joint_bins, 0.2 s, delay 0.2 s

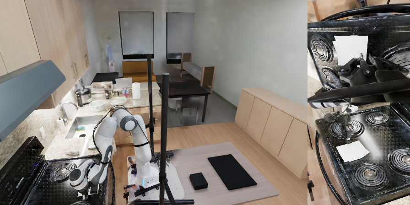R joints 4 8 17 -141 -31 137 47, 433 106 21, -1 -34 -94, 0 94 -34, 28. Camera 115 1016 1147, -18 -89 -42, -98 20 0

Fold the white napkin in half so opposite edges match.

128 130 128 128 126 129 130 83
